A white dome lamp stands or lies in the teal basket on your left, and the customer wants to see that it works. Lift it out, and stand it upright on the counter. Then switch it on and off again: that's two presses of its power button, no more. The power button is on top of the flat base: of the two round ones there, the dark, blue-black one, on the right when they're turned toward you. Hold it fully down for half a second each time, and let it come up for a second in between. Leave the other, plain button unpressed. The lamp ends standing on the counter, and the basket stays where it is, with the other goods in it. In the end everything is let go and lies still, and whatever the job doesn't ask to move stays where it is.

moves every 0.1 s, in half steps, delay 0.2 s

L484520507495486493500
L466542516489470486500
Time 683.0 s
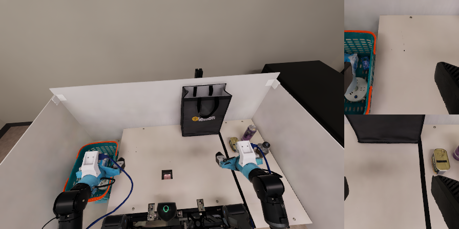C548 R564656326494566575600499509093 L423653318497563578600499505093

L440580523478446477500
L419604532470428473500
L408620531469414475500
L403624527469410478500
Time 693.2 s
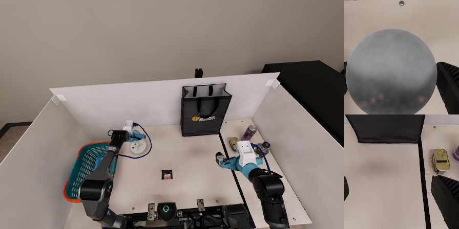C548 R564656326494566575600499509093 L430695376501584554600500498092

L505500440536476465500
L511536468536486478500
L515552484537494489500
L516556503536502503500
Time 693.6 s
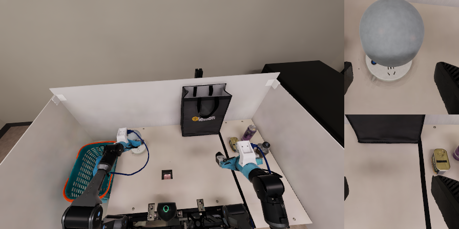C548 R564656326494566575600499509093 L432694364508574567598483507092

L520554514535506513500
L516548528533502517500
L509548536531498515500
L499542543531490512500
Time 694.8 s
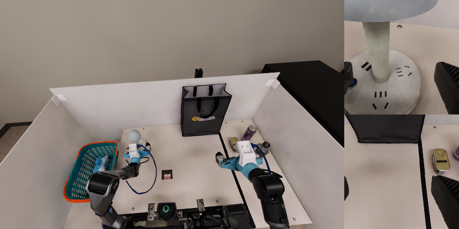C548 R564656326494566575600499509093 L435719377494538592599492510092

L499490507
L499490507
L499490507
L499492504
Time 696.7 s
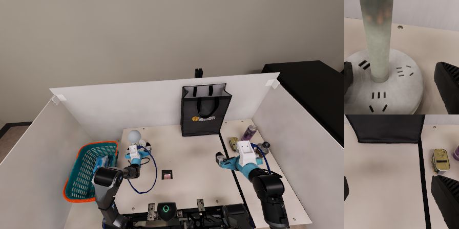C548 R564656326494566575600499509093 L435721378494533594599490510092

L498530483490498500500
L498530483487498500500
L500528484487500500500
L500526484489500501500
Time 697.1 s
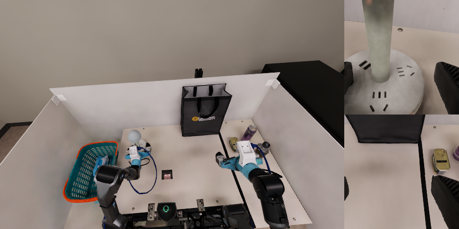C548 R564656326494566575600499509093 L435721377494531595599490509092

L500526484487500500500
L500524484487500500500
L500498490487500500500
L498474496489500501500
L498480496490498500500
L496486499
L495498496
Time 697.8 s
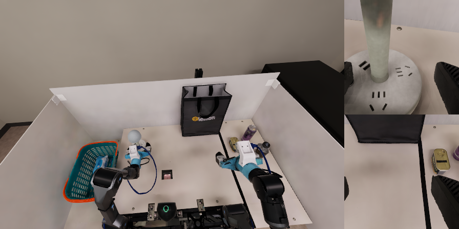C548 R564656326494566575600499509093 L435718377495534594599490509092

L498504496
L498502496
hold
hold
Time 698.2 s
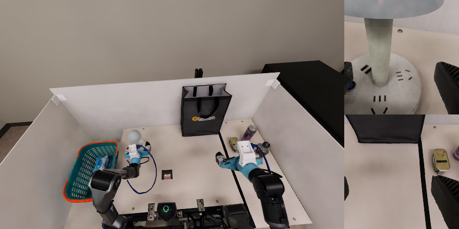C548 R564656326494566575600499509093 L435718377494535593599490510092

hold
hold
hold
hold
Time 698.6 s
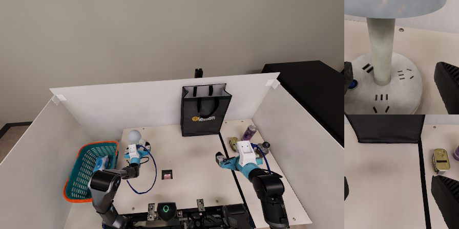C548 R564656326494566575600499509093 L434718377493536593599490511092

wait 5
L498506499
L498512496
L500520497
L498532499
L499542492
L500548484
L501534486
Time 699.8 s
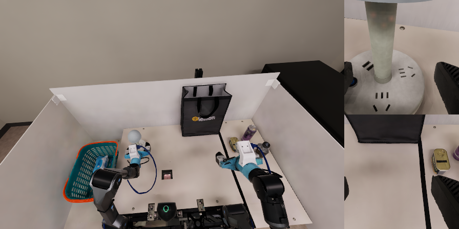C548 R564656326494566575600499509093 L434721377493536593599491512092

L501530486
L500528487493502499500
L502526488491502498500
L502524488491502498500
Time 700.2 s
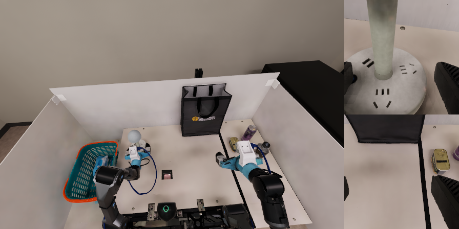C548 R564656326494566575600499509093 L434721377493532594599491511092

L500524490491500498500
L500522490491500498500
L500522490491502498500
L501496496491502498500
L500470500491500498500
L500460487493500499500
L500454474
L502458447
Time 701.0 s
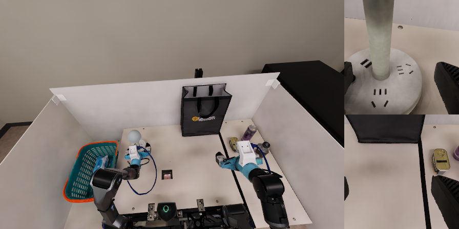C548 R564656326494566575600499509093 L435718376494536593599490510092

L504466426497502500500
L501480426
L499490438
L499500463
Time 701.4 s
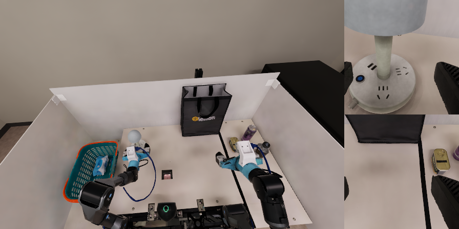C548 R564656326494566575600499509093 L436709366495535594599490509092

L498506480
L499506492
L499506494
L498506496
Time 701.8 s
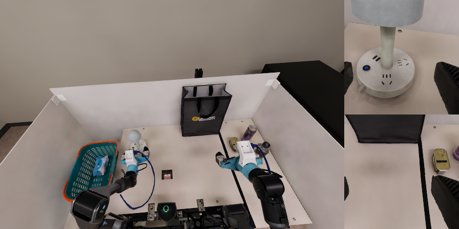C548 R564656326494566575600499509093 L436709362495535594599490509092

L498506496
L498506496
L497504497
hold
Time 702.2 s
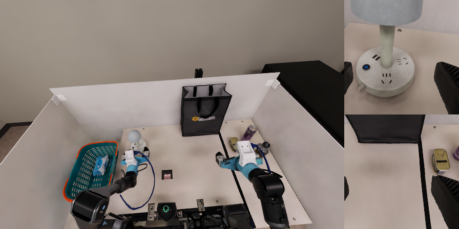C548 R564656326494566575600499509093 L436709362495535593599490509092

hold
hold
hold
hold
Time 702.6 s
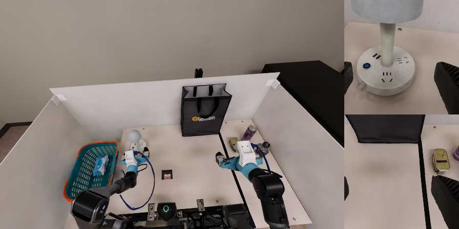C548 R564656326494566575600499509093 L436709362495536593599490509092

hold
hold
hold
hold
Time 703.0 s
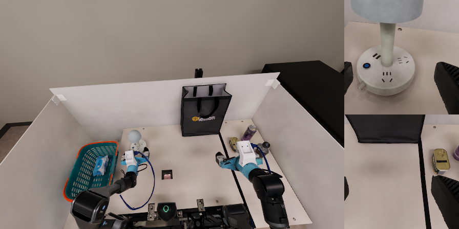C548 R564656326494566575600499509093 L436709362495536593599490509092

hold
hold
hold
hold
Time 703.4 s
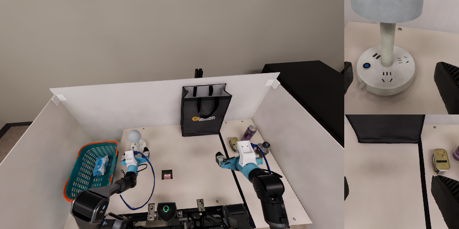C548 R564656326494566575600499509093 L436709362495536593599490509092

done
